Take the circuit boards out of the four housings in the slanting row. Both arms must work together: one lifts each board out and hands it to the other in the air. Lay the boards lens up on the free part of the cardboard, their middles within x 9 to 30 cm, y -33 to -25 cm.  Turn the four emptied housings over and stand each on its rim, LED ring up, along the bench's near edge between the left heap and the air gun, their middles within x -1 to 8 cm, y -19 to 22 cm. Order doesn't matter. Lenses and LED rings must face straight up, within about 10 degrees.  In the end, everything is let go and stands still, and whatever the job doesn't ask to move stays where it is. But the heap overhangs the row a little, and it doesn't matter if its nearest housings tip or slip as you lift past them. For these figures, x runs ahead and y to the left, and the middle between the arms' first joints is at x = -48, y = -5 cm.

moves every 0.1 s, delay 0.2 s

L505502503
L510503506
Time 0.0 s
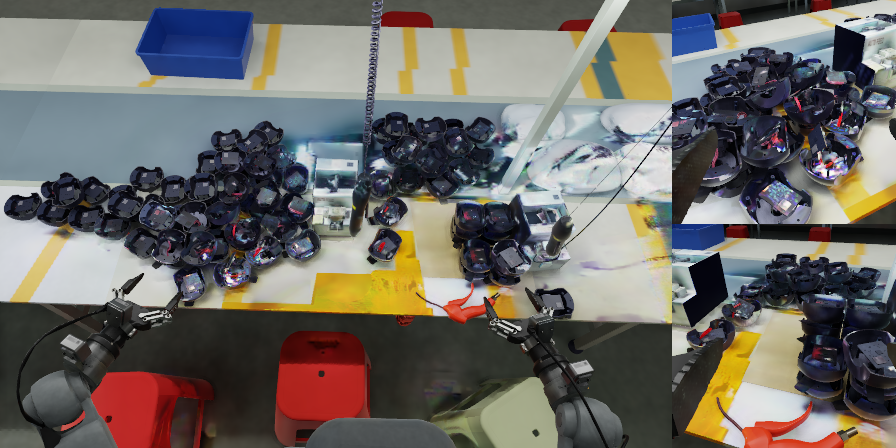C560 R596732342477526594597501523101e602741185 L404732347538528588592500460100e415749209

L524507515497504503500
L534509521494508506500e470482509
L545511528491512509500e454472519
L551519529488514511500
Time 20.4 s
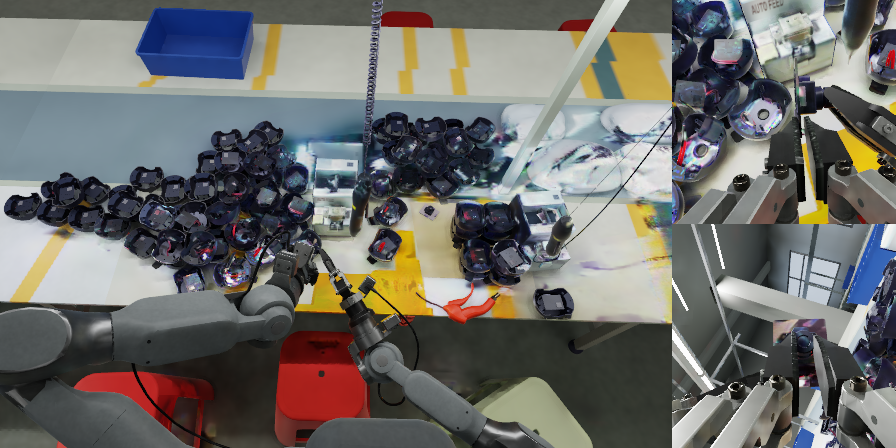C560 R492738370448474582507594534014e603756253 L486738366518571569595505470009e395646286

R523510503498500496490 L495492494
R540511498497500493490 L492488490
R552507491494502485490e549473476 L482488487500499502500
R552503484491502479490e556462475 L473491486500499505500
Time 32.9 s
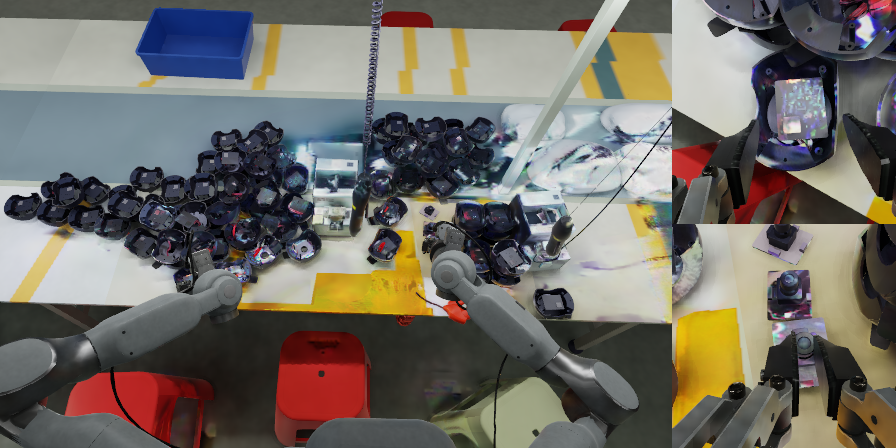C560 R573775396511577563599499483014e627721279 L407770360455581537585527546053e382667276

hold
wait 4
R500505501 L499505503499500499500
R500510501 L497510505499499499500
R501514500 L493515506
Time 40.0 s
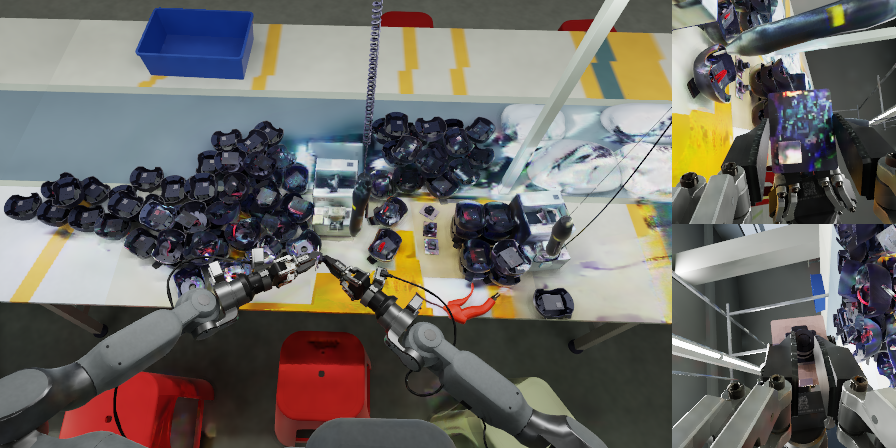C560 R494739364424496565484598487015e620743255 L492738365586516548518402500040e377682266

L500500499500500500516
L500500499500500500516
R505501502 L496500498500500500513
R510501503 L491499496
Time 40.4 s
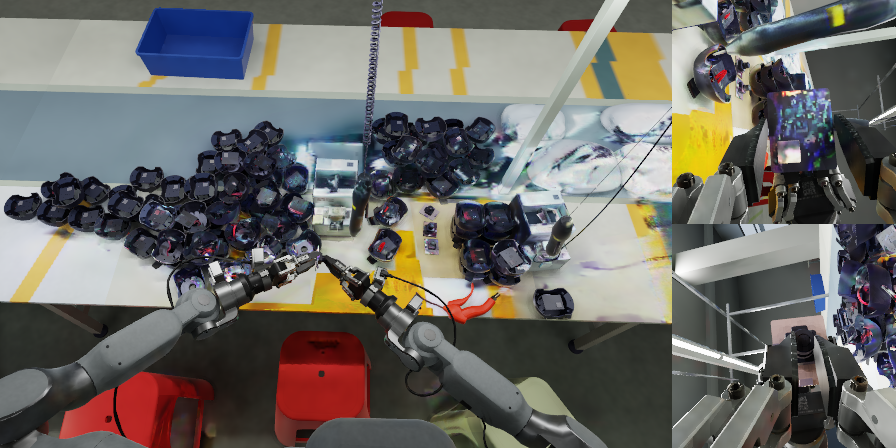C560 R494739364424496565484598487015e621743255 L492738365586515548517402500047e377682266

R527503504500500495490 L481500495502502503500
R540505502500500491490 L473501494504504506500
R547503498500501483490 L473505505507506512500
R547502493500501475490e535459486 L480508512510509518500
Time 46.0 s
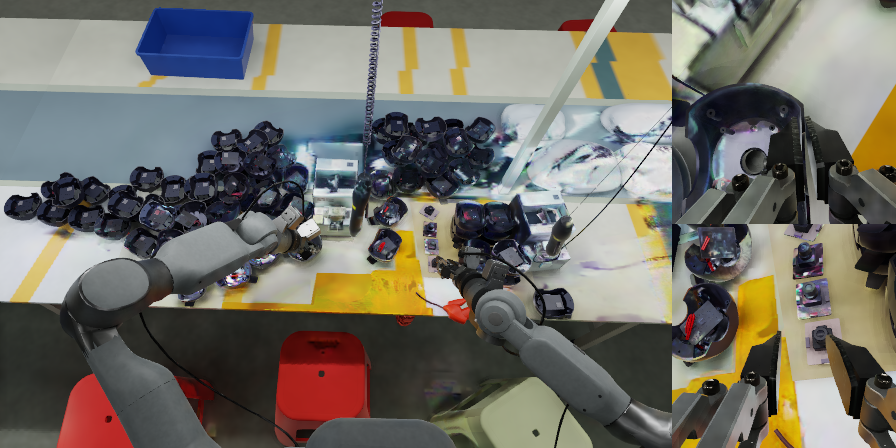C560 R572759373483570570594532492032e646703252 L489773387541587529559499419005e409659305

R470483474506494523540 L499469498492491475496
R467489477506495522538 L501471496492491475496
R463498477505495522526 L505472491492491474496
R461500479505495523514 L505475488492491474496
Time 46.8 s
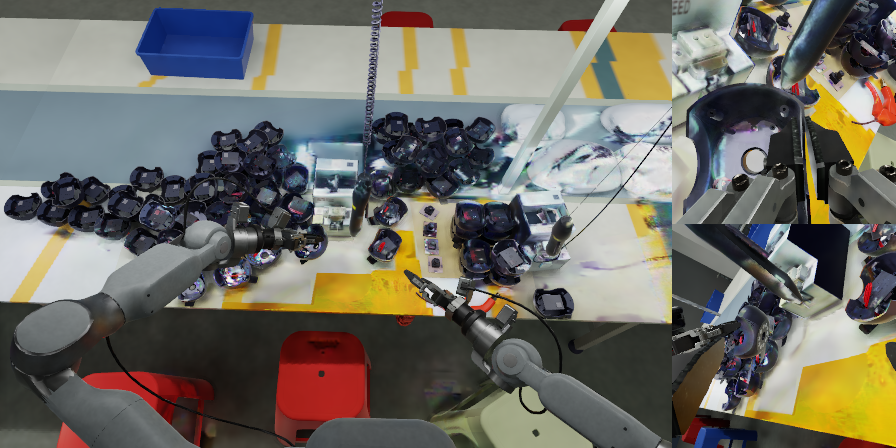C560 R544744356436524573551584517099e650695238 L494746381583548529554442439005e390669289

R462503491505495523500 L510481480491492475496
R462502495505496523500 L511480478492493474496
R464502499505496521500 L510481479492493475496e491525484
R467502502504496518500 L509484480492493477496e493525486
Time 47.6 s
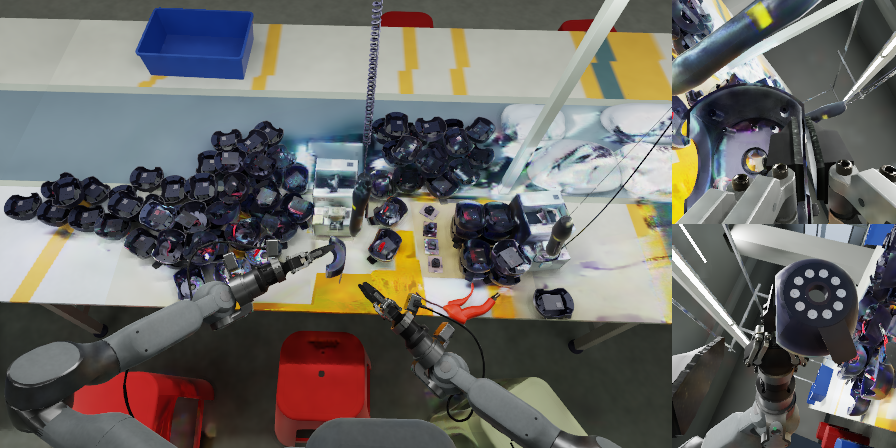C560 R513742351427473563495594534099e631735245 L502730368590494543511407465005e383685278

R500500503 L501496497
L499498500
L499498501
L499498501
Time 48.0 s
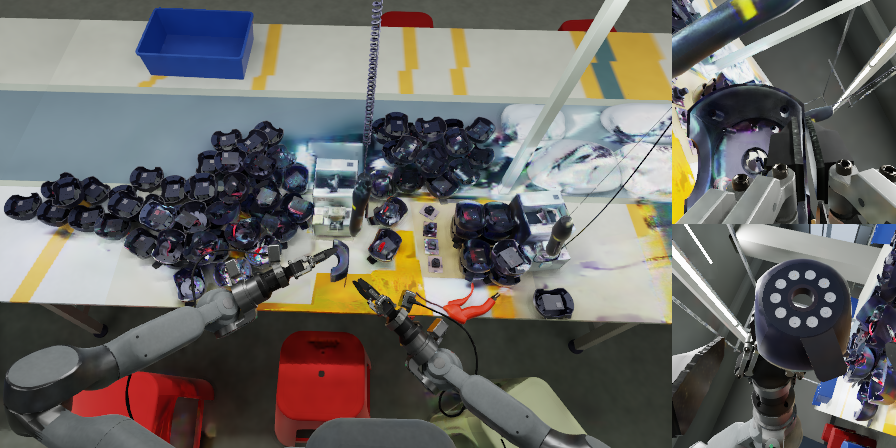C560 R511742353428471563493594534099e628738245 L503728365589491544507406466005e382686277

L499498501
L499498501
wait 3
R495498505
R489496509
R484493512501500500500
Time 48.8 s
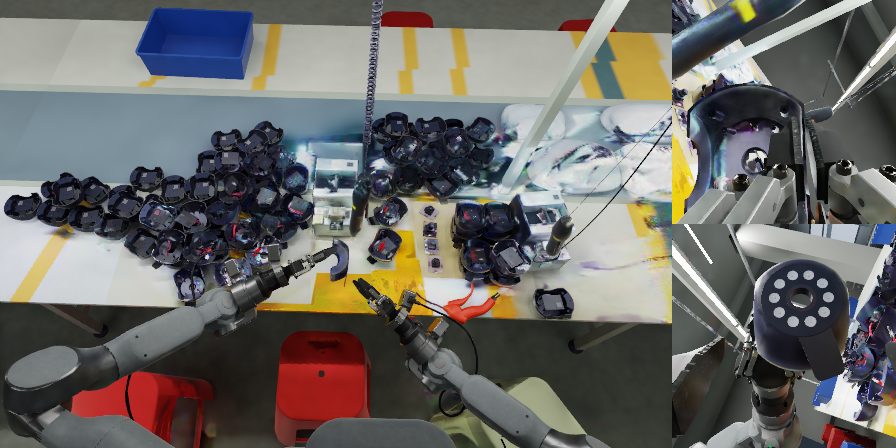C560 R511742353428472563493594534099e628739246 L503727365589491544507406466005e382686277

R482493513
R485495511
R489496509
R494499505500500500463
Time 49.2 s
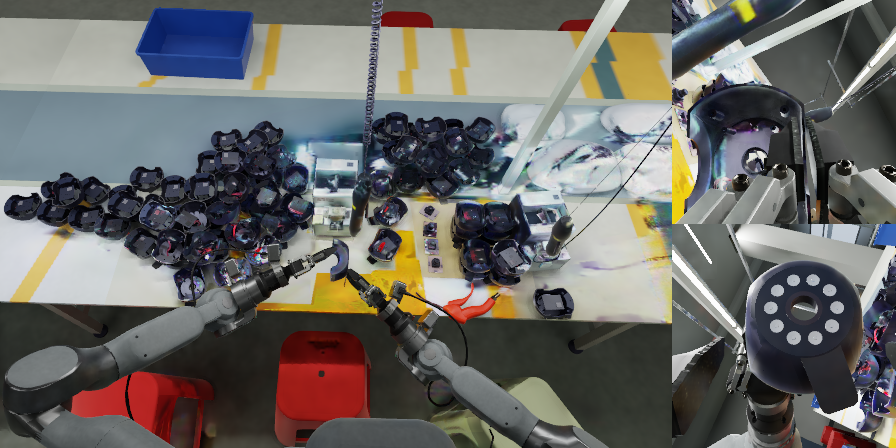C560 R505739358428471563493593535099e624742250 L503727365589491544507406466005e382686277

R497499502501500500463
R498501500500500500472
R499500499500499500488
R499500499500499500488
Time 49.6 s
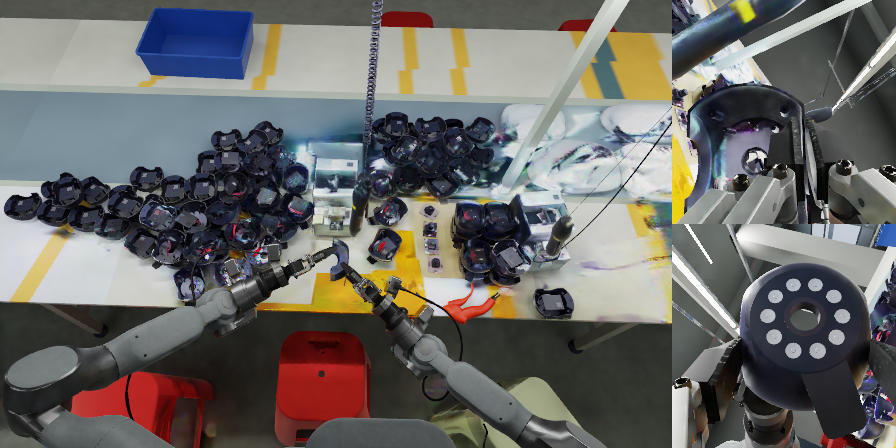C560 R503738360428471563493593536075e622743252 L503727365589491544507406466005e382686277

R499500499500500500488
hold
hold
hold
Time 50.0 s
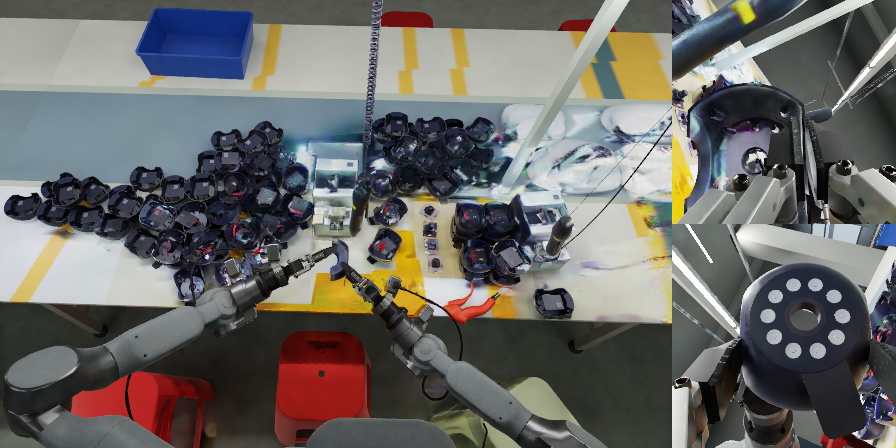C560 R503738361428471563494593536075e622743252 L503727365589491544507406466005e382686277

L500501499500500500515
L500501499500500500515
R504501501 L495501498500500500511
R509500504 L490502496
R521504507499501494490 L476507495501500504500
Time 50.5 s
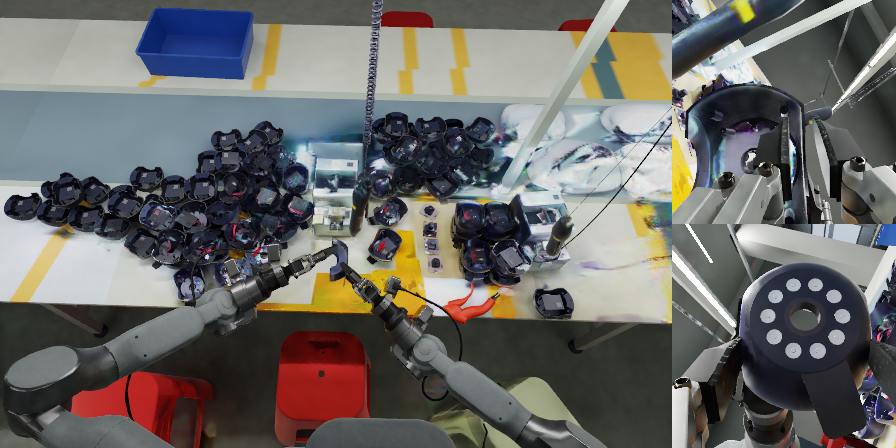C560 R502738360428471562493593536075e622742252 L503727365589491544507406466016e382686276

R529507508499501487490 L466510494502502508500
R530506507499502479490 L460511501505503517500
R527505504498502474490 L461513506508505524500
R525503500498502473490 L462511511509505525500
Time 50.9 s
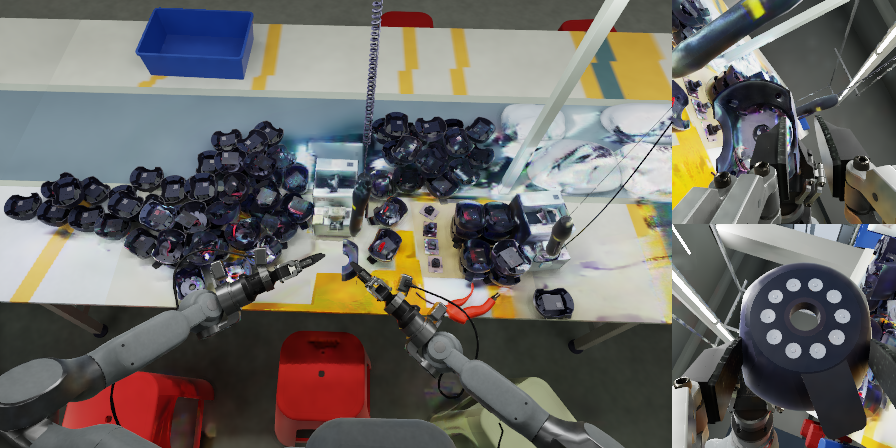C560 R511743362425483564507594533075e629736251 L494731362591499540515408463018e379684270

R524503500499502472490e522466493 L462513514508505525500e496495487
R522505499498501472490e516472495 L463513516508505526500e498497494
R523505500498502473490 L464511520509505525500
R521509500499502472490 L467512520509506525500
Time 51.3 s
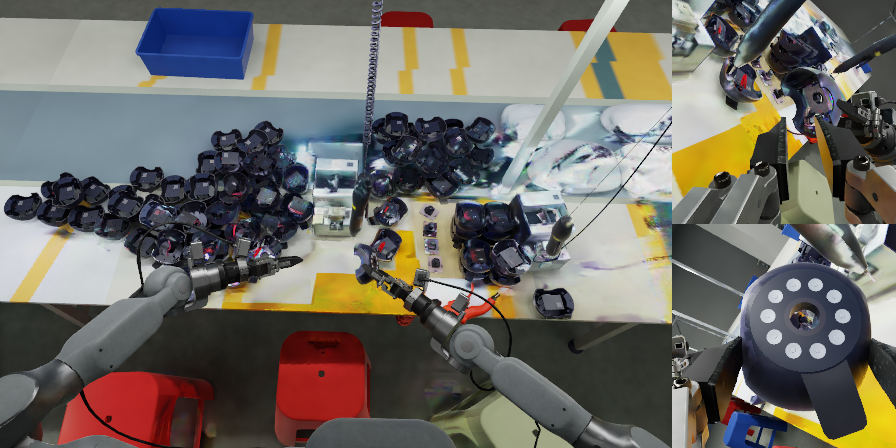C560 R522749363428519566547584527075e640721249 L479739363590530532543424451018e377679264

R518512499498502472490 L469514521508506525500
R515515499497502472490 L472516520508506525500
R512516500498501472490 L474520519508506525500
R507518500498501473490 L479525517508507525500
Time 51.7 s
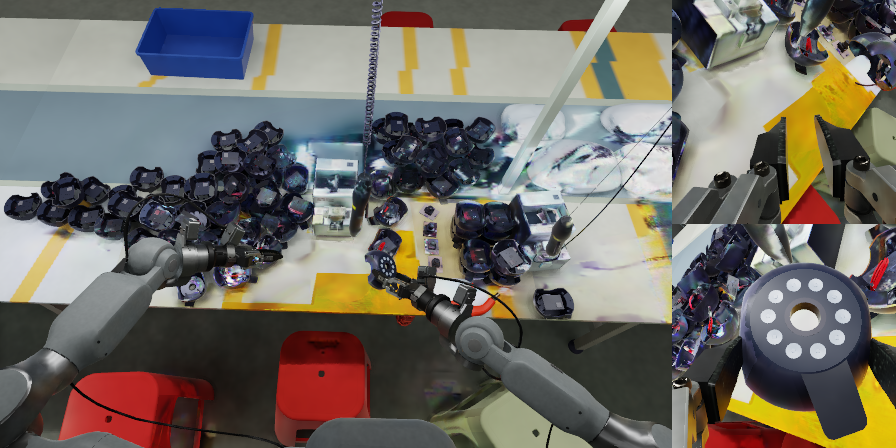C560 R532757363446550567579558520075e642715252 L466746370576558529561451438018e378676267

R507521500498502473490e477524532 L482528517508507526500
R503520500498501474490e473524535 L489529514507506524500
R501521501497501476490 L495529511506506522500
R500520503498501483490 L501528507503505514500
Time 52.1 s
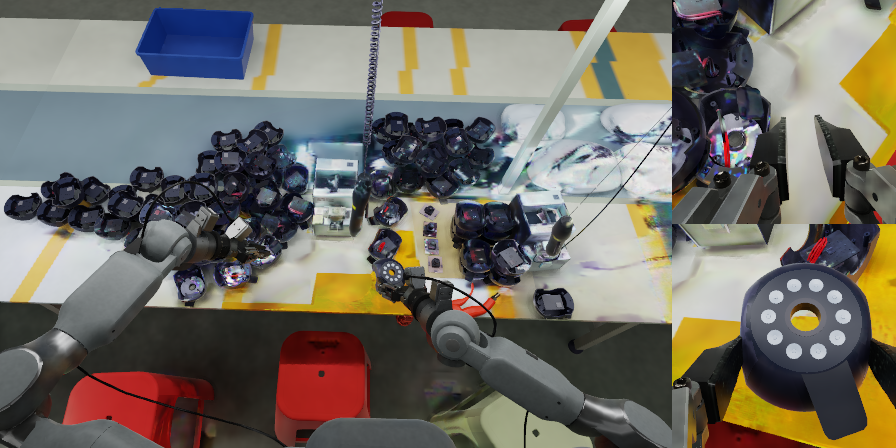C560 R537767362474571566597521516075e636720263 L456757378552580531567485428018e381673274

R500521502499501491490 L505524506501503506500
R503517501500500496490e499494509 L500519504e508493512
R502511501e503489507 L499512502e506490508
R504503503 L497504502
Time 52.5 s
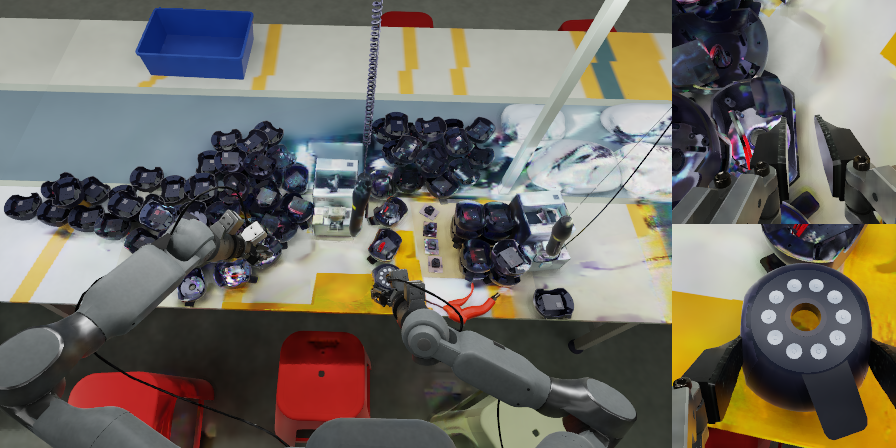C560 R537775362490576564599501515075e628726272 L457767381540586532564499423018e384672281

R502500502 L498501502
R502499502
R502499502
R502499502
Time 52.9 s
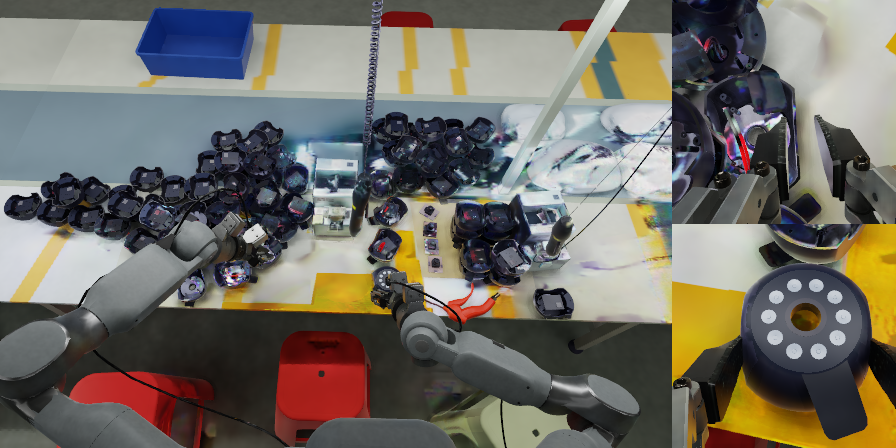C560 R537777362490576564599500515075e629724274 L457769381539586532564500423018e386670283

R502499502
R501499502
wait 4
R500505500 L502505502
R500509500 L504510503500501500500
R500514498 L506517503
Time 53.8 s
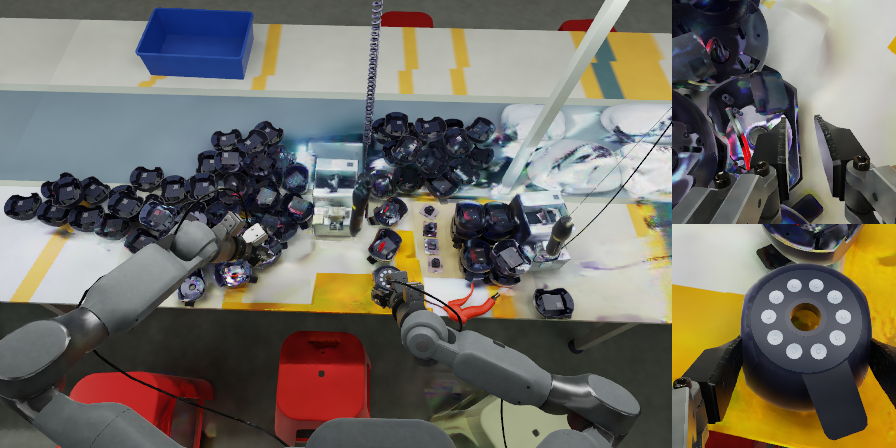C560 R538777363491576564599500515075e629724274 L457769382539586532564500423018e386670283

R500514498e499498503 L506520504
R499511498e500496505 L506518503e510498514
R501507499 L505515503e509496512
R500504500500501499515 L501510502
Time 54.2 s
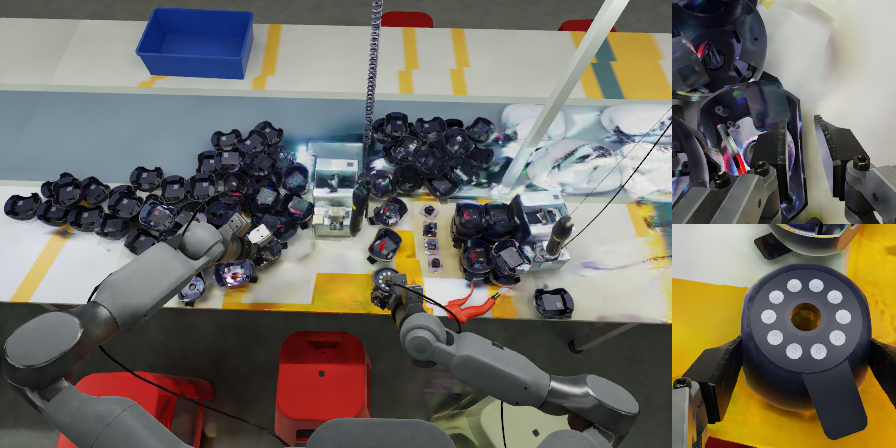C560 R538782362490576564599500515075e629724274 L460775384539586532564500423018e388671287

R500503500499501499515 L500506502
R499502499499500500511 L500505499
Re502496502 L500503499
L500502498
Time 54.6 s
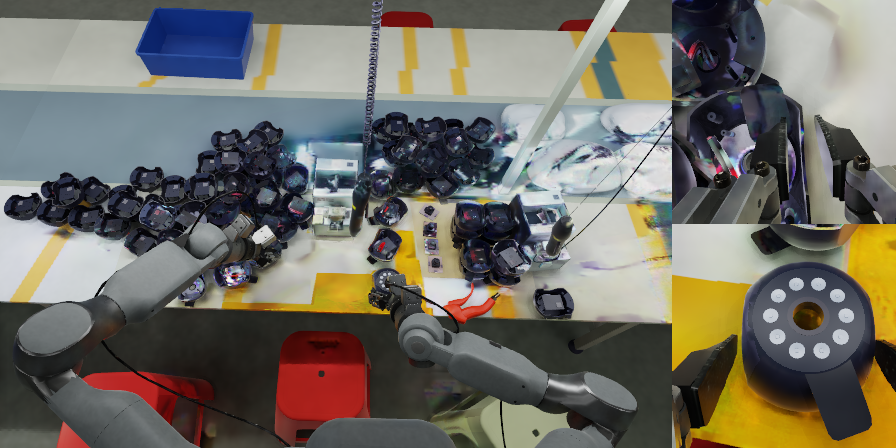C560 R538783363491576564599500514087e628723274 L460778385539586532564500423018e391670290

L500502498
L500502498
L500502498
hold
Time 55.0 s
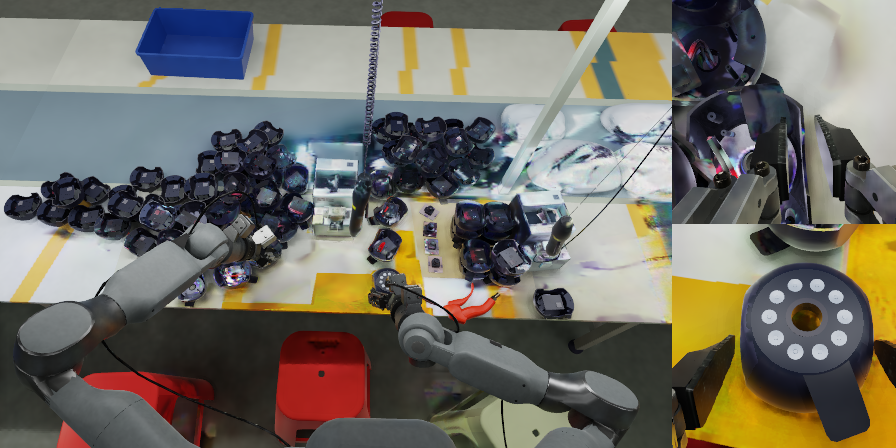C560 R538783363492576564599499514088e629723275 L460778385539586532564500423018e391671290

hold
hold
hold
hold
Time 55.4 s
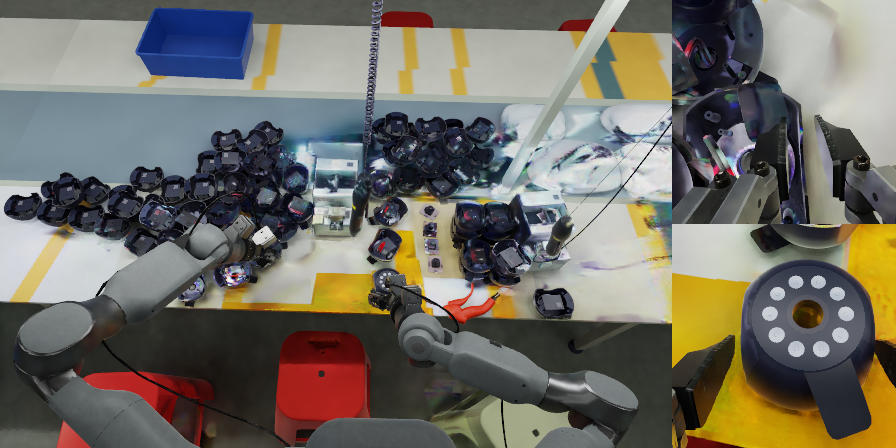C560 R538783362491577564599499514088e629723275 L461779385539586532564500423018e391671290

R500496499 L500500500500500500483
R500492498 L500500500500500501483
R500480496501499502500 L500500500500500501491
R500469494501499504500
R499464493503498513500 L503498497e503491502
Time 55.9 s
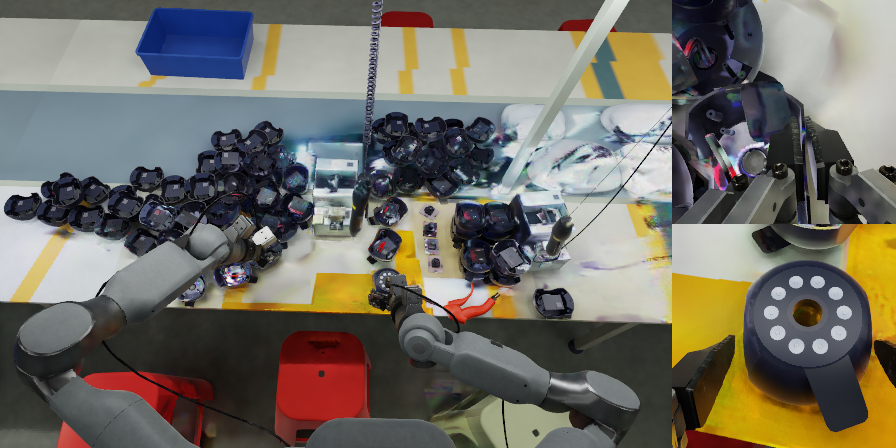C560 R538781361491577563599500514088e630721274 L461779385539586532564500423005e391670290

R498464492505497520500 L506496494e502489501
R503469489504498522500 L513483489500501499496
R500469487503498523500 L518470485500500498496
R500470487504498523512 L516463489499497487496
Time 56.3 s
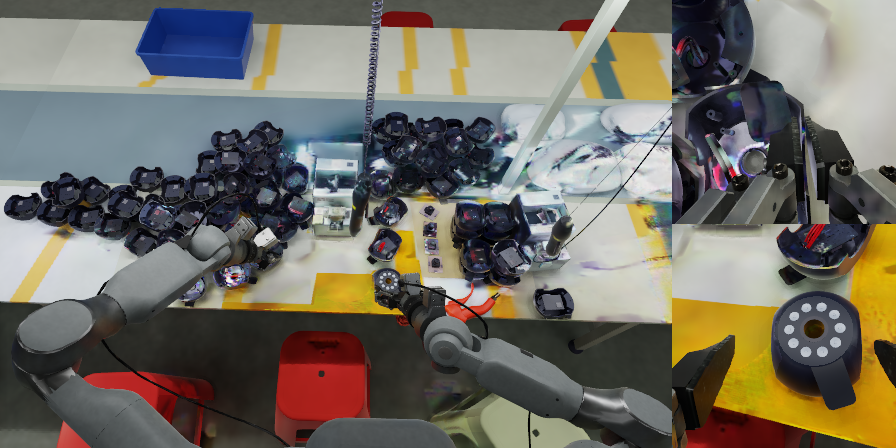C560 R537767358472570566596521518088e639713264 L462778382538587531564500423005e391668290

R498471487504497523512 L515461494496496477496
R491477486503497523508 L504466498494493474496
R485479488503498523500 L505467500495493474496
R477488489503498523500 L505471497495493474496
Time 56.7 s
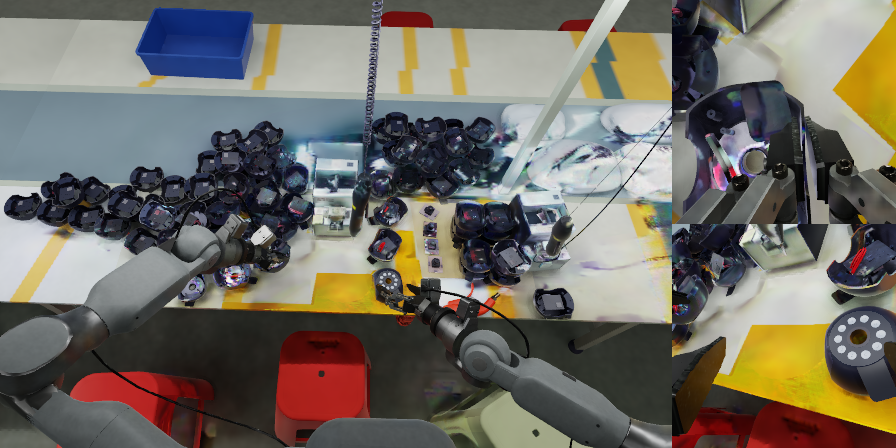C560 R534753353447551568581553524099e648702248 L469764377556578529565480426005e386668283

R474495492503498523500 L508472495494493474496
R470503492502497523500 L510474493494493475496
R470505495502497523500e484545502 L512474493494493474496
R469507498502497523500e478553502 L514474490494494474496
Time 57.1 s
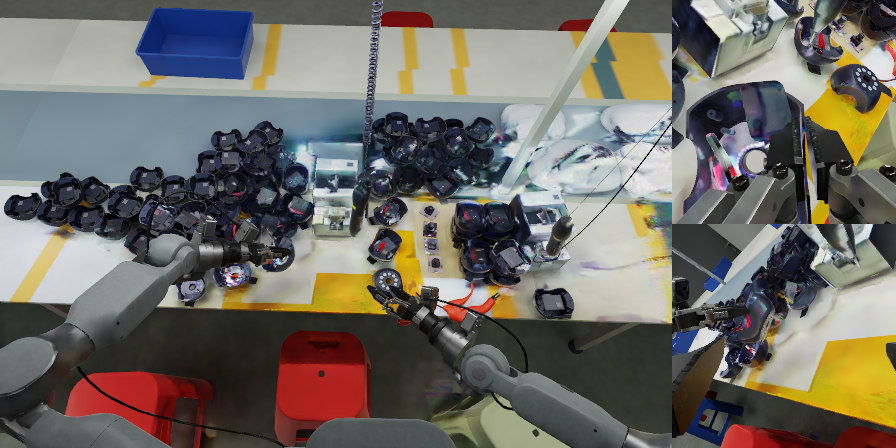C560 R524745349430524568557576532100e647705245 L473751375579553530558450436005e382673276

R471506502502498523500 L514476489494494474496
R472504505503498523500 L516476488494494474496
R471504507502498523500 L516478487493494474496e497520492
R475504510501499520500 L516478487494495475496e498520494
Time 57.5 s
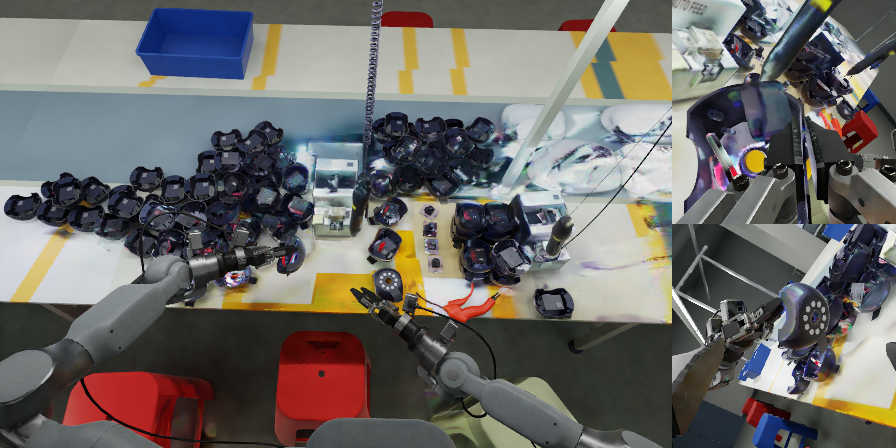C560 R510744348423494564525589539100e637725248 L479740371591522535539425446005e380678272

R479503511502499517500 L516479488494495477496
R484502511501499511500 L514483490496497483496
R487503511500500506500e477520503 L513486490498498488497
R492499507501500503500e486512501 L510489495499499494496
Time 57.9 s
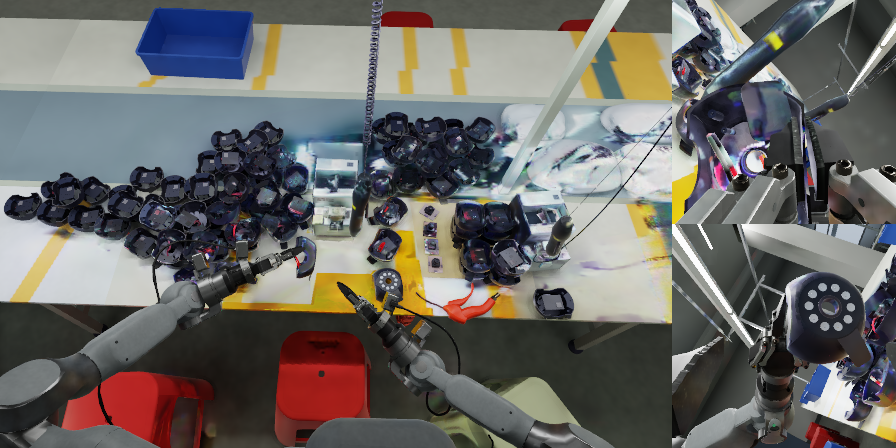C560 R499742351427470561498591542100e624741251 L484731367591494542514411456005e379685270

R496500505 L508492495
R499501503 L503494499
L500495501
L500497502
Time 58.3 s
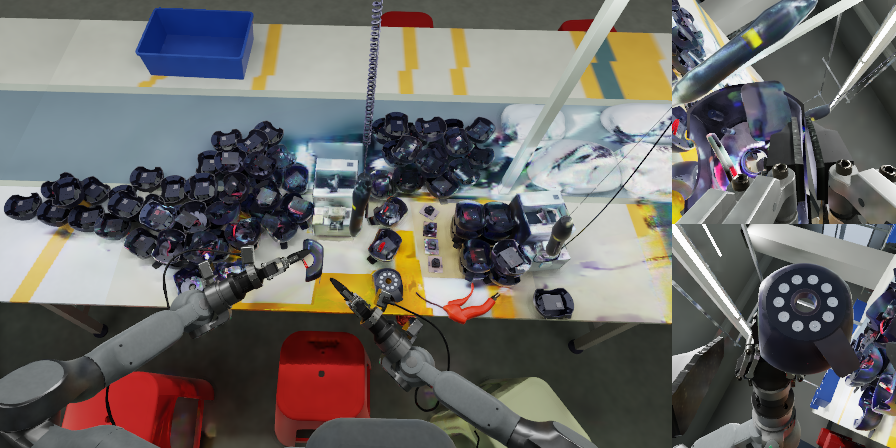C560 R497743354428467561494590543100e618746252 L488728364590488543508410458005e379686270

L500497502
L500497501
L500497501
L500497501
L499498501
hold
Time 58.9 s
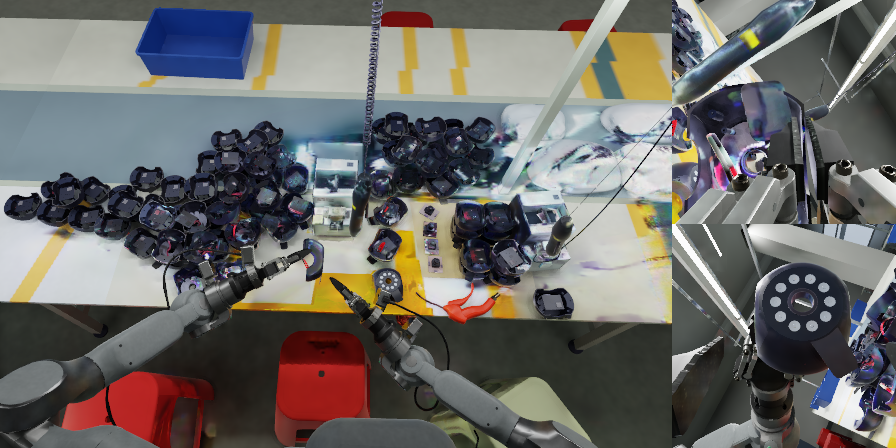C560 R496742354428466561494590543100e618746253 L488728364589487543508410458005e379686270

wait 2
R494498503
R488495507501500501500
R483492511
R482493514
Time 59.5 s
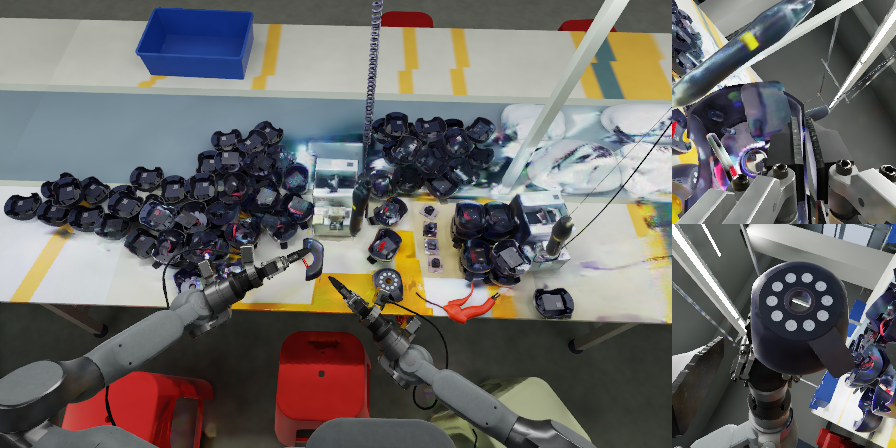C560 R495742355428466561494590543100e617747254 L488727365589487543508410457005e379686270

R485493511
R489495508
R493499504501500500462
R496500502501500500462e494504500
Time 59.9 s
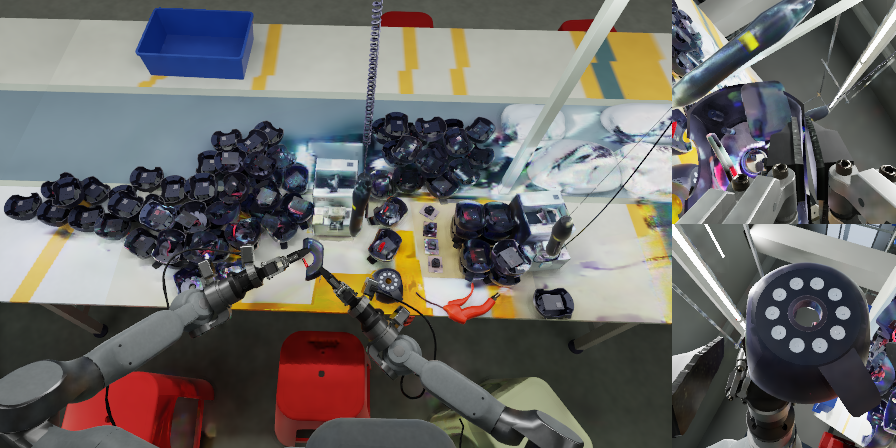C560 R489739360429465561493590544100e612749258 L488727365589487543508410457005e379686270

R499501500500500500472
R501500500500500501488
R501500500500500501488
R501500500499500500488
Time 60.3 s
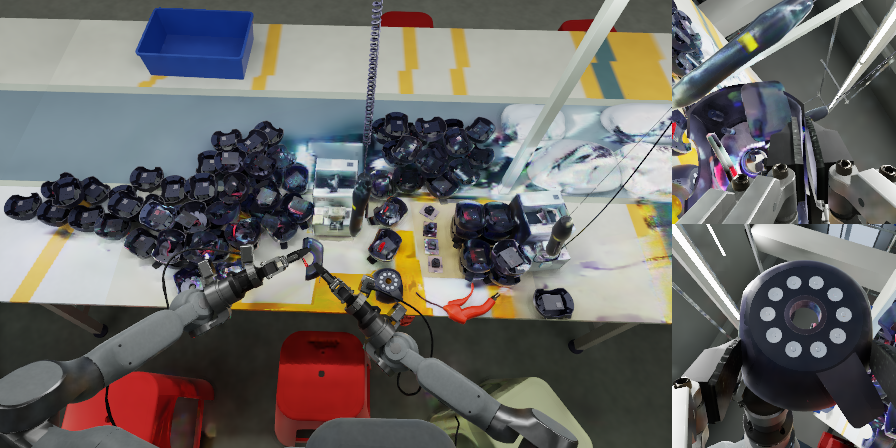C560 R487738361428465560493589544075e610750259 L488727365589487543508410457005e379686270

hold
L501501500499500499515
L501501500500500499515
R505500501 L495502497500500500511
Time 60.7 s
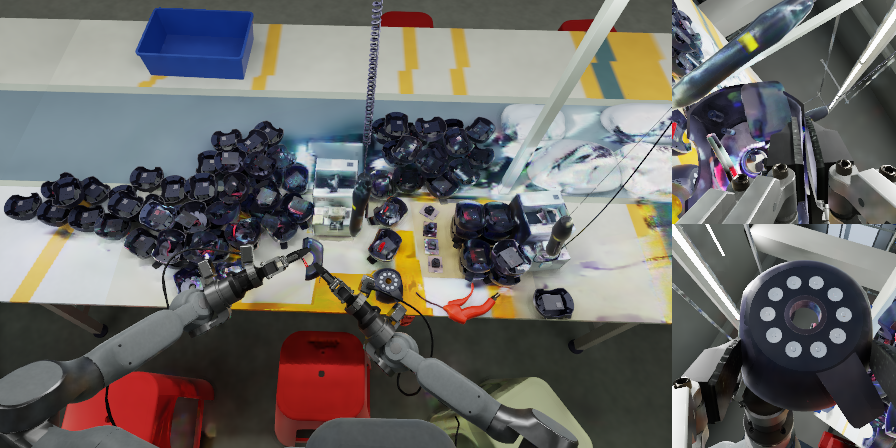C560 R487738361428465560493590544075e610750259 L488727365589487543507410457005e379686270

R509500503 L489503495
R516504505500501494490 L475506492502502504500
R522508506499501487490 L465510490504504509500
R523508505498502479490 L457512496507506516500
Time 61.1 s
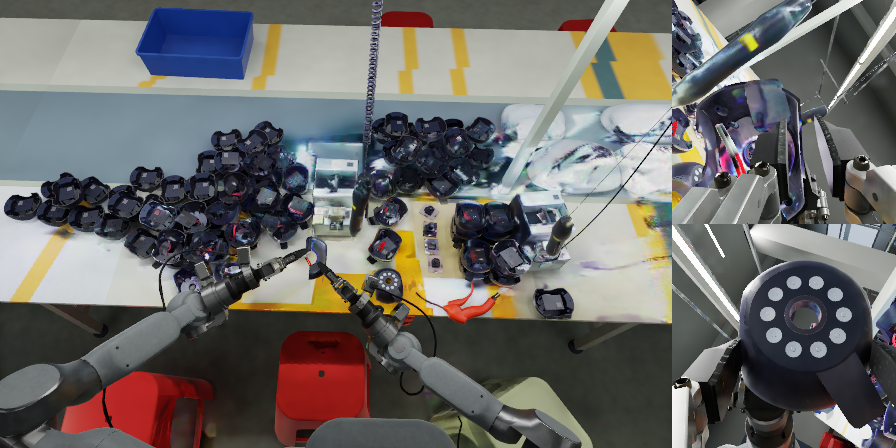C560 R490739362428466561495590543075e613748258 L485728363590488542508410457018e378685268

R519506502498502474490 L459512497510509522500
R516504497498501473490 L459510502513510524500
R515507496497501472490e525472499 L459510503513510523500
R513509496497501472490e517479501 L460510506512510523500e499499498
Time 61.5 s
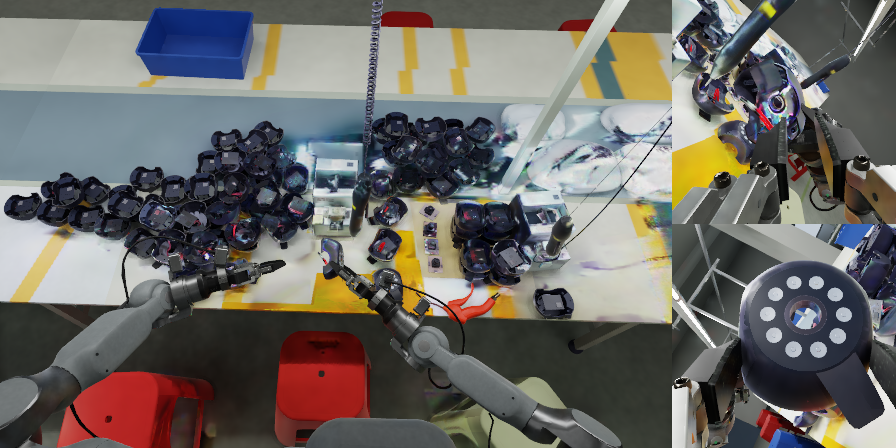C560 R500746365424494565526588538075e625737258 L470734358595509529524420445018e376682262

R512508497498501473490 L460511506512510523500e500499499
R510511498498501472490 L462510507513510523500
R508514498498502472490 L463513506512510523500
R505515498498501472490 L467513507512511523500
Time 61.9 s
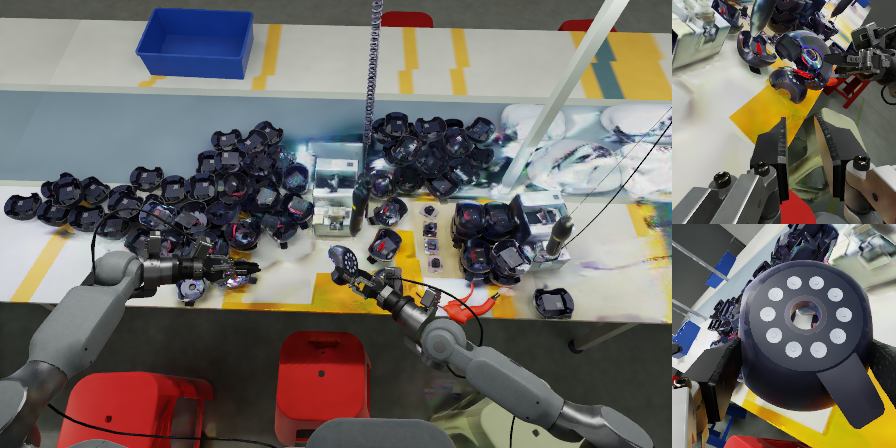C560 R507754364431531566562571532075e632728260 L454742358591539517538443427018e376680261

R502516497497501472490 L468517506512511523500
R502515499498501473490e473511532 L473521505512512523500
R500517498498501473490e467513535 L476526504511512523500
R500518500497502474490 L486529504510511522500
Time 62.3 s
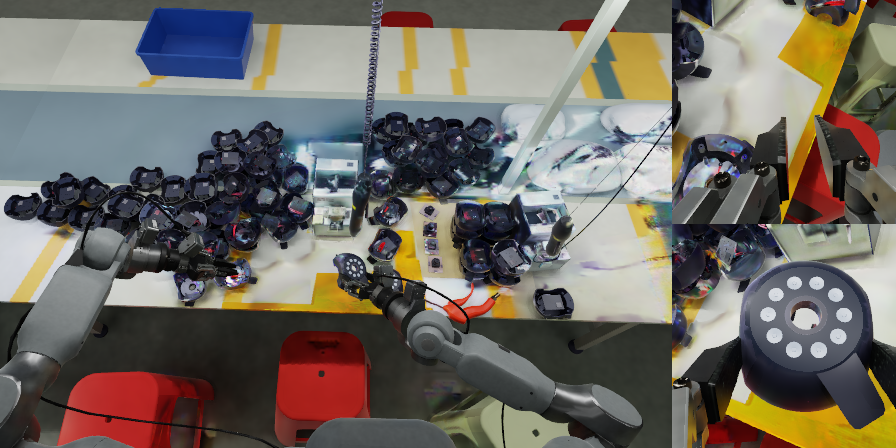C560 R511763364454560566588539526075e628727271 L438750360574567512540472413018e376677263

R499518500497501474490 L493532503510511521500e501504503
R500518502499501482490 L503530501506508513500e501507504
R499519501499500490490e487491520 L510526500503505505500
R502516501499500495490e499486514 L506519499501503503500
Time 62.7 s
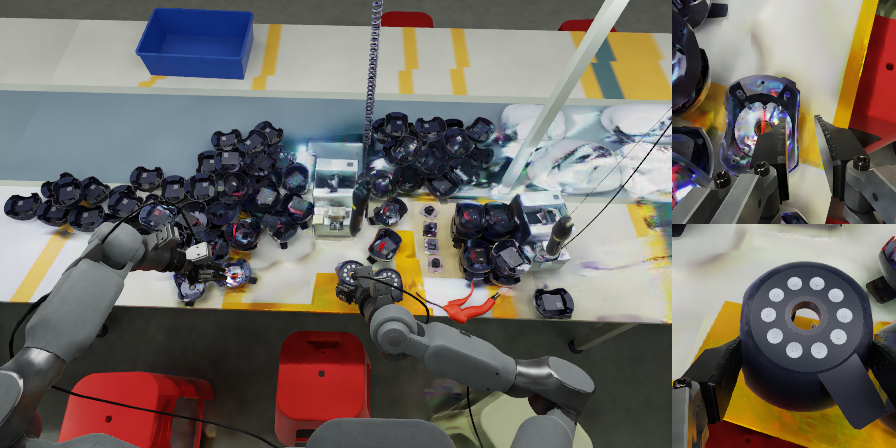C560 R512771363480575563597506523075e614731285 L431763362551585514531497405018e377677265

R501507503 L505512498
R502503501 L503506499
R502502500 L502503498
L501501499
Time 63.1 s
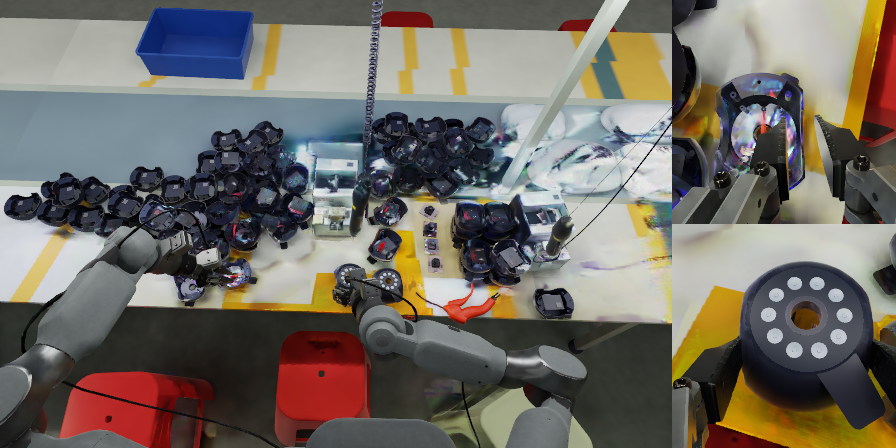C560 R512777363485577563597500523075e612728289 L433769363548587515528501404018e378678267

Re500496503 L501501499
Re500496503 L501501499
R501499501 L501501499
L501501499
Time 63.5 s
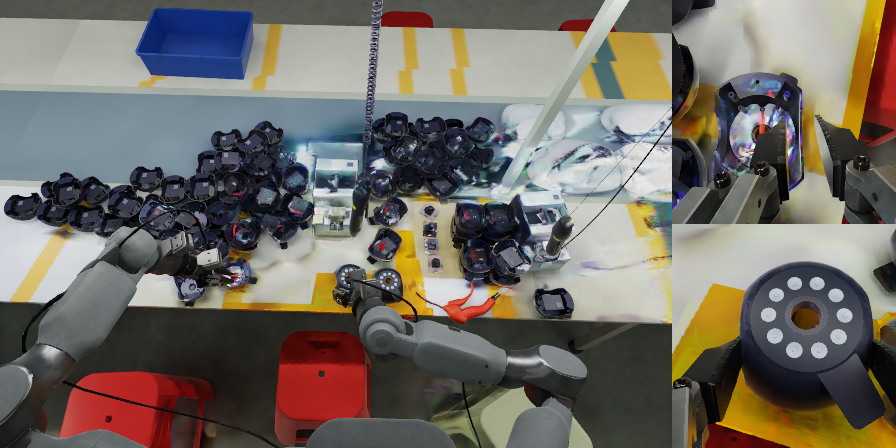C560 R512777363485577563597500523075e612728289 L433769363548587515528501404018e378678267

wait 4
R501505500 L503506500500502499500
R501510500 L505511500500504499500
R501514499 L506517500499503500500
R500515498e500496503 L507518501500502501500
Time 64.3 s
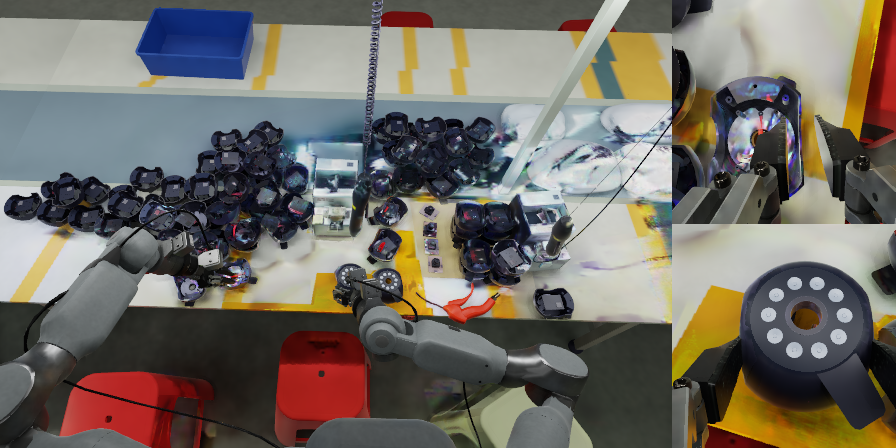C560 R512778363485576563597500523075e612727290 L434770363549586513526500403018e378678268

R500511499e501494505 L507516501
R501507501 L507514501
R500503501500500499515 L505509501
R500502500500500499515 L503505501
